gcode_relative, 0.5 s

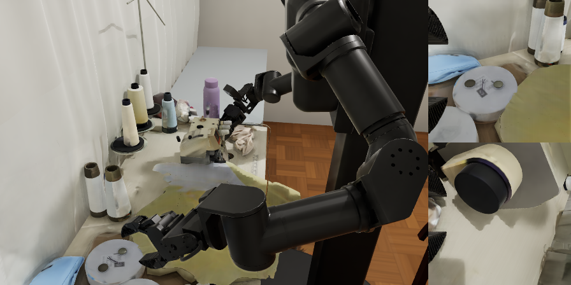R 297 -331 21, 57 55 -61, 70 -72 -1, 42. L 364 434 179, 71 -31 -64, -58 26 -77, 63. Camera 107 989 799, 12 -85 -51, -99 -15 0

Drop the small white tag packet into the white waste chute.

T1 G91 G1 X-40.3 Y-18.8 Z45.3 A-0.4 B0.1 C-1.0 S31.6
T2 G91 G1 X0.0 Y0.0 Z0.0 A0.0 B0.0 C0.0 S63.4
